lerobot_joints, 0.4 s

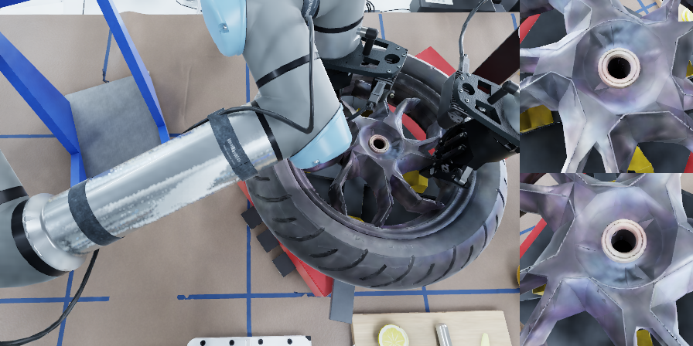R joints 52 -81 124 -87 134 -10, 406 -324 249, -3 25 -97, 91 -39 -13, 14. L joints -38 -169 -63 -80 -129 58, 493 -148 257, -20 -12 -97, -86 50 12, 14. Camera 211 -19 794, 33 -2 -94, -3 -100 1
{"right_j1.pos": 52.4, "right_j2.pos": -81.3, "right_j3.pos": 123.5, "right_j4.pos": -87.2, "right_j5.pos": 134.1, "right_j6.pos": -9.7, "right_grip.pos": 16, "left_j1.pos": -38.0, "left_j2.pos": -168.6, "left_j3.pos": -62.6, "left_j4.pos": -80.0, "left_j5.pos": -129.5, "left_j6.pos": 57.7, "left_grip.pos": 15}

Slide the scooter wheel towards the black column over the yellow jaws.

{"right_j1.pos": 49.8, "right_j2.pos": -82.9, "right_j3.pos": 123.6, "right_j4.pos": -83.2, "right_j5.pos": 129.4, "right_j6.pos": -7.3, "right_grip.pos": 0, "left_j1.pos": -36.9, "left_j2.pos": -166.3, "left_j3.pos": -64.5, "left_j4.pos": -84.0, "left_j5.pos": -127.2, "left_j6.pos": 55.5, "left_grip.pos": 0}
